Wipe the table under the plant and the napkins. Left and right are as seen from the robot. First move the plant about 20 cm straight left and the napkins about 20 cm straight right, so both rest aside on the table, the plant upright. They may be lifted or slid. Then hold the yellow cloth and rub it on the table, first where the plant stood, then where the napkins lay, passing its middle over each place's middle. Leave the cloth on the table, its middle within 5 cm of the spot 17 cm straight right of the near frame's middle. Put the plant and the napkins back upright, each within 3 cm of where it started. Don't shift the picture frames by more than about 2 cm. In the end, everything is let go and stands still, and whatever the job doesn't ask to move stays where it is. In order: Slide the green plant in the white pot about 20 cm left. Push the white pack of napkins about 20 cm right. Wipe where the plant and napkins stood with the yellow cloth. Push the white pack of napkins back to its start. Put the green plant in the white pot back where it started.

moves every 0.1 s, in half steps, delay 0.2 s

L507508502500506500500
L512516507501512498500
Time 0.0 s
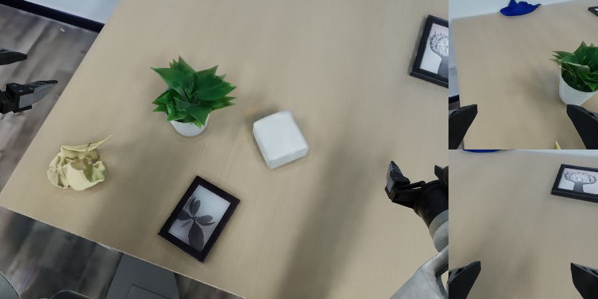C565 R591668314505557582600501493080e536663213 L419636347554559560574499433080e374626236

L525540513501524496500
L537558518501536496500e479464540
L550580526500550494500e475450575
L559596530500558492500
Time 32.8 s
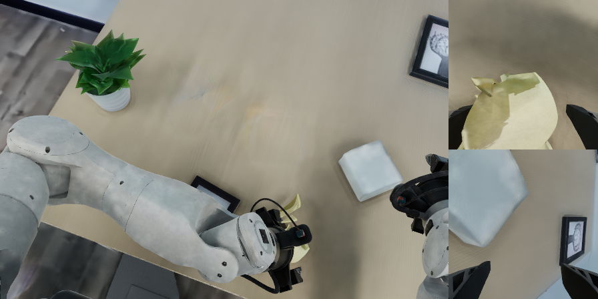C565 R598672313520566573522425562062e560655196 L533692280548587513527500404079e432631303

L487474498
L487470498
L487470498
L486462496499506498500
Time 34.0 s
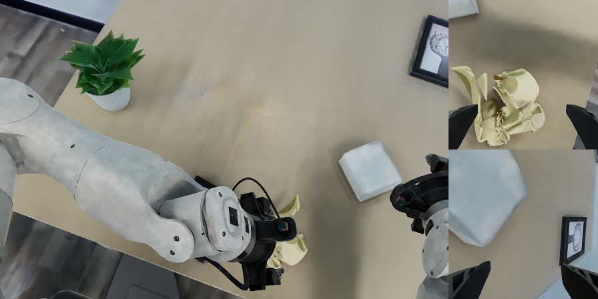C565 R598672313520566573522425562062e560655196 L523669277550587503507499400079e422616309

hold
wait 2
R506508498494500502500 L495500510499502498500
R510516497489500505500 L487500521501502496500
R514534498479500513500 L472502551501502491500
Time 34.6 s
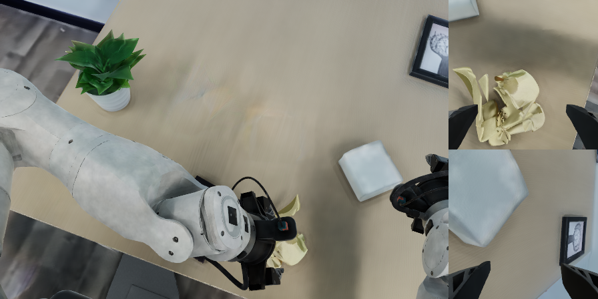C565 R598672313520567572523426563062e560655197 L523669277550586503506500400079e421612310

R518550497468500518500 L460502569500506487500e401456478
R513556502475500514500 L440506598500504485500e381442461
R505556509485500507500 L430506620503502482500
R486552509489500505500e512494511 L411512617503494482500
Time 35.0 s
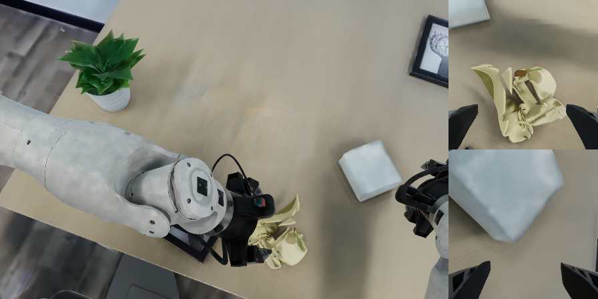C565 R600682311512580559529440575062e565654202 L518669288558582500501499400079e406608305

R477534513493500504500e509496508 L398514605503488482500
R472514513 L384516584503480482500
R467502516 L372520568505474484500
R462500518 L367524549504470486500
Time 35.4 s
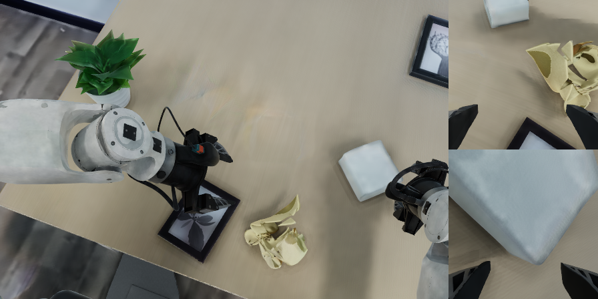C565 R597691313509584553531447579062e567653205 L500670310570572504505501400079e383599290

R460498519 L364526542502466487500
R448498522e499500511 L364526540502466487500
R440496529e498502515 L364526540502466487500
R435496533 L364526540502466487500
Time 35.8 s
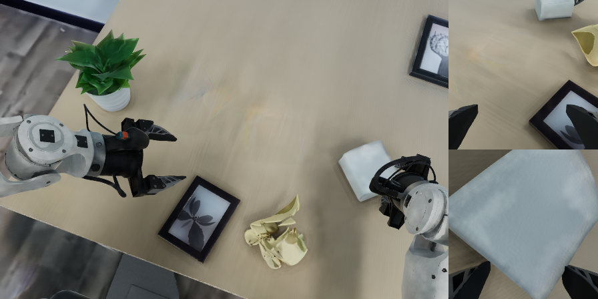C565 R590692316510585552532448579062e565654208 L474673321576561523526503404079e369593269

R428494537 L361528538502466485500e495460470
R417494538 L366532547504466486500e501470498
R418494540 L367542551503466489500
R418494540e488504535 L383548567505464488500
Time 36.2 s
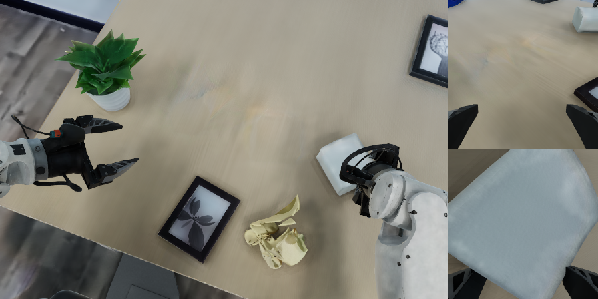C565 R577692322510585552531448579062e563655212 L448676331575550543549502413079e366588258

R420494539e488502537 L399554579507464489500
R425494536 L424550573508470491500
R421494535 L440544564506474494500
R421496535 L461532543503482497500
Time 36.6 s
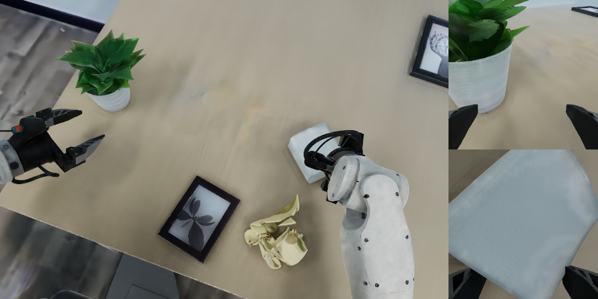C565 R561692328510585552531448579062e559656219 L426684346566539564569500428079e368591264

R425494534 L475522527502490499500
R442494524e490498530 L486512510
R461494516e500496521 L494506502
R499490504 L496504499
